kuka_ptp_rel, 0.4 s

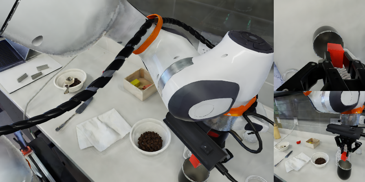R joints 7 -7 -42 -138 -6 133 -17, 390 -273 198, 0 1 -100, 24 97 1, 28. Camera 76 -346 695, 51 51 -69, 70 -71 0

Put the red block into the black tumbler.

PTP_REL {A1 0.15, A2 0.11, A3 -0.14, A4 0.02, A5 0.01, A6 0.04, A7 0.01}
GRIP(0.0)
